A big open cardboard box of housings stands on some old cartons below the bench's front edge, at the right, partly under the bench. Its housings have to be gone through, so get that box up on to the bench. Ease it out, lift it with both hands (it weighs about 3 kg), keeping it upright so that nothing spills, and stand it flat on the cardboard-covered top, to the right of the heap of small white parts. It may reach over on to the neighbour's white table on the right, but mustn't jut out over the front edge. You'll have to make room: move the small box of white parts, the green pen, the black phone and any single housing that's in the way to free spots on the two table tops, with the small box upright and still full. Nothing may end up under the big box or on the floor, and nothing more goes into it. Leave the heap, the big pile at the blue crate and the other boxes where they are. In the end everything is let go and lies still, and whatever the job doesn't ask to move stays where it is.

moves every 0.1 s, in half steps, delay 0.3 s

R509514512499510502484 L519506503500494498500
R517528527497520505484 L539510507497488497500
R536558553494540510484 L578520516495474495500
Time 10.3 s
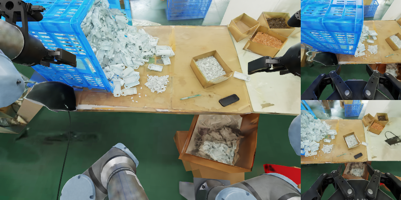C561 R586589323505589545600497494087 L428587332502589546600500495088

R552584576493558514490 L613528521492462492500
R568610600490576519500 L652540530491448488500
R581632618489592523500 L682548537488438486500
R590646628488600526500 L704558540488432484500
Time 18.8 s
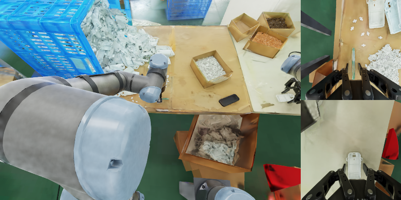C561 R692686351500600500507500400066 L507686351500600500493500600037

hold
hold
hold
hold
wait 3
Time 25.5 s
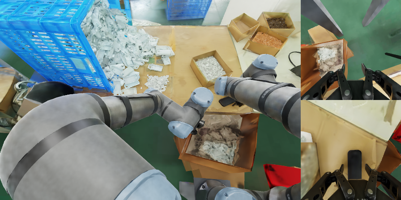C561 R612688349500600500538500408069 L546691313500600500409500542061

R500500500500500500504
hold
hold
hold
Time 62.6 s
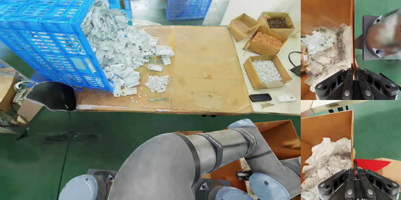C561 R688697259488591539599516494005 L597685249483599495402484507005

R595296460500532475495 L593372559500530473496
R600294463497538478495 L601360582496536476496
R592288463496540484495 L599334591498540484496
R583284461498540490495 L595310592499540488496
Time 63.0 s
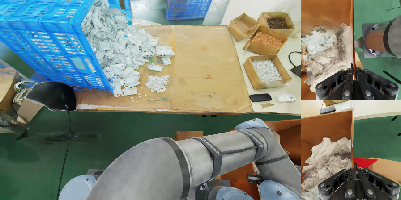C561 R695675254499591542599507488005 L602672248493600499401493512005

R566278467500538494495 L580292589500538494496
R551274475503534497495 L569276586503534497496
R526278514504526499495 L540274595504526499496
R506282550504518501495 L516276607504518499496
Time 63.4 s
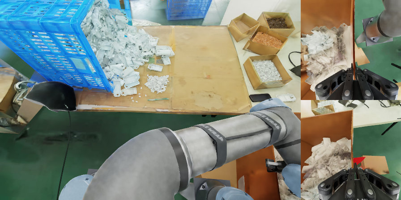C561 R706651249512591539596500473005 L614654258500600498404500527005

R479306604504508501495 L482300628504508499496
R457326651502500500495 L454324647502500500496
R437354687502492500495 L429354660502492500496
R421374711500488500495 L410376669500488500496
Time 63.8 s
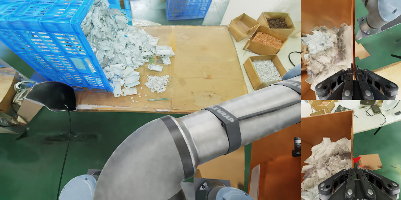C561 R710625249516591539592500462005 L620628269500600499408500538005

R405394724501484498495 L394394671502484500496
R395410730501482498495 L382408672502482500496
R384424731501480498495 L373424670502482500496
R377434733501480498495 L366434667502480500496
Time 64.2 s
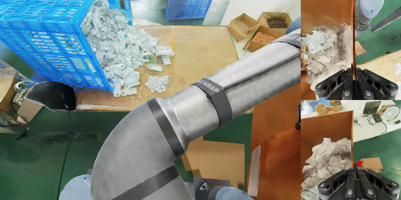C561 R704607269515591540593501463005 L613610288500600499407500537005

R368446733500480498495 L360446667500480500496
R364456734500480498495 L358456665500480500496
R361466735500480498495 L356466668500480500496
R359472735502480500495 L356474668500480500496
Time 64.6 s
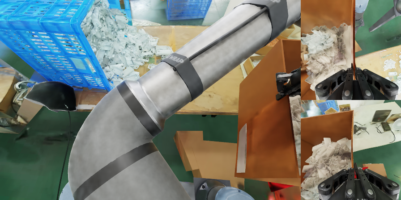C561 R690598296512591541596500471005 L599601308500600500404500530005

R359478735502482500495 L356482668501482498496
R357486736502482500495 L357488670501482498496
R357494736501484498495 L357498672501484498496
R356500734501484498495 L358504675501484498496
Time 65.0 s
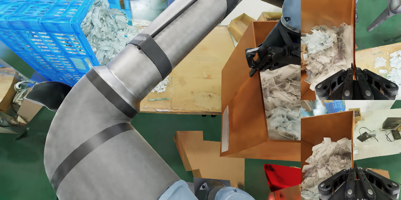C561 R674594323509591541598500479005 L582597328499600499402500522005

R360510733503486497495 L364518680501486498496
R364520730503488497495 L367528686503488497496
R379540726503492497495 L382548696501492498496
R391558723 L393562706
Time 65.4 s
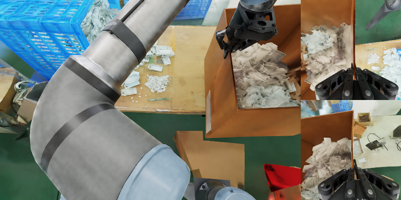C561 R657593351506591541599500486005 L565597349500600499401500515005

R410576710502502500495 L413578711500502500496
R428592699500506500495 L430590713500506502496
R446596672500508502495 L446592695500508502496
R459596650500510502495 L459594675500508502496
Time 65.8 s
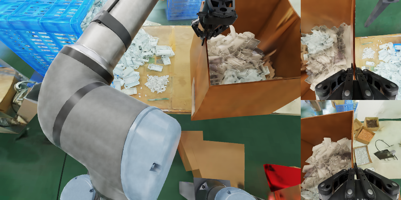C561 R643598377505591542599499490005 L551602372501600500401501511005

R470590613500508502495 L472588629500508502496
R481584579 L481584589
R488568550 L489570554
R492556533 L496556532
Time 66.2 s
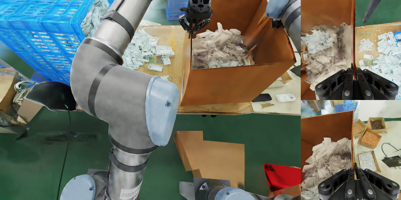C561 R636610398506591541599500487005 L544613395500600499401500513005

R495542520 L497544519
R495534514 L499534511
R497526511 L498526509
R496520509 L500520506
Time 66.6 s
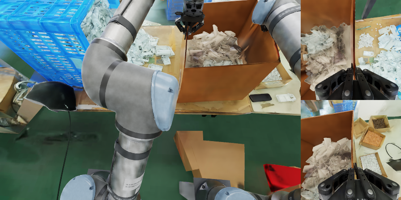C561 R635618405506591541599500485005 L542622403500600499401500515005

R496514509 L499514504
R496508507 L499508504
R500500500 L500500500
R500500500
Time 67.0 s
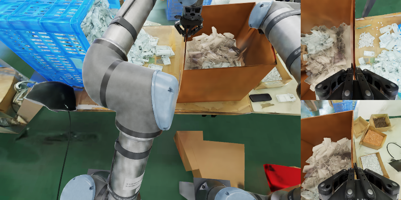C561 R635622405506591541599500485005 L542626404500600499401500516005

hold
hold
hold
hold
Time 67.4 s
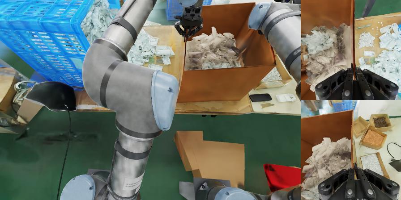C561 R635623405506591541599500485005 L542626404500600499401500516005

R499498502
R499500502 L498500500
R499502502
R499502502500500500515 L498502500500500500516
R497502503500500500515 L498502500500500500516
R497500503500500500535 L498502500500500500536
R497500503500500500535 L498500500498500500536
R495486495500500500540 L496484493500500500540
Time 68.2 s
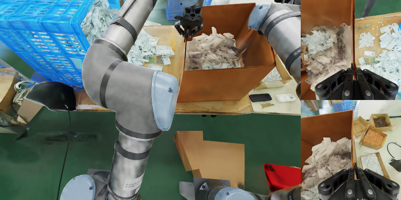C561 R635623405506591541599500485005 L543626404500600500401500516005

R495470487500500500540 L496470484500500500540
R493440471500500500540 L494442468500500500540
R489416457500500500540 L493414454500500500540
R488396445500500500536 L492394442500500500536
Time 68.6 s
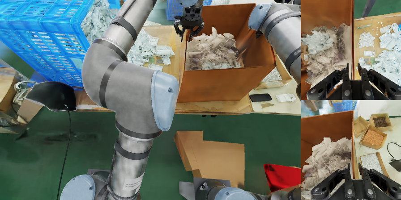C561 R635623405506591541599500485036 L542626403500600499401500516037

R489384439500500500529 L492382436500500500529
R490394443500500500517 L492390442500500500518
R492406451500500500509 L493404448500500500509
R493434465 L495432464
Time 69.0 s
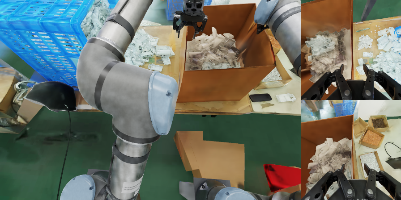C561 R634614400506591541599500485074 L542617399500600499401500516075

R495458479 L496456476
R497478488 L499474486
R497490497 L500486494
R498496499 L501490496
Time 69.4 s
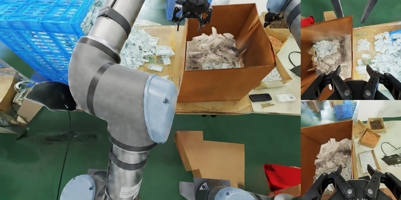C561 R633602394506591541599500485088 L541606393500600499401500516088

L500494498
L500496500
L500496500
hold
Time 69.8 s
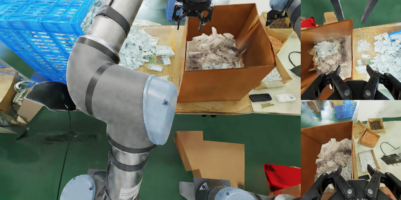C561 R633601393506591541599500485088 L540604392500600499401500516088

hold
hold
hold
hold
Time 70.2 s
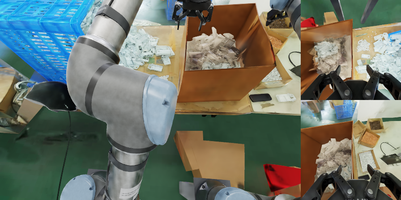C561 R633600393506591541599500485088 L540604392500600499401500516088

hold
hold
hold
hold
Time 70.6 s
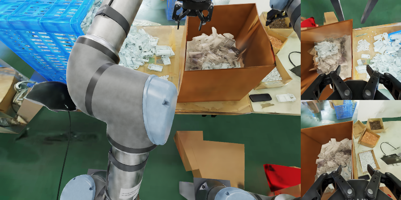C561 R633600393506591541599500485088 L540603392500600499401500516088

hold
hold
hold
hold
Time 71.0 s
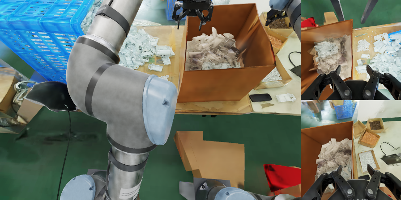C561 R633600393506591541599500485088 L540603392500600499401500516088

done
